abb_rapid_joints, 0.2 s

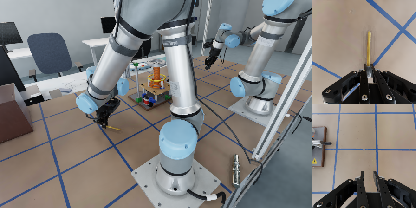R joints 60 -103 133 -135 -82 -30, 440 -426 157, 26 1 -97, 3 -100 0, 29. L joints -62 -101 -131 -35 90 172, 451 461 29, 5 3 -100, -58 81 0, 14. Camera -235 641 579, 66 -52 -54, -63 -78 -1
T_ROB_R: MoveAbsJ [60.2,-102.5,132.9,-134.8,-81.6,-29.9], vmax, fine, tool0;
T_ROB_R: g_MoveTo 28.9;
T_ROB_L: MoveAbsJ [-62.3,-100.5,-130.5,-34.9,90.4,171.6], vmax, fine, tool0;
T_ROB_L: g_MoveTo 13.8;

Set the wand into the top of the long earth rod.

T_ROB_R: g_MoveTo 28.5;
T_ROB_L: MoveAbsJ [-62.3,-97.7,-129.5,-38.7,90.4,171.6], vmax, fine, tool0;
T_ROB_L: g_MoveTo 0.3;
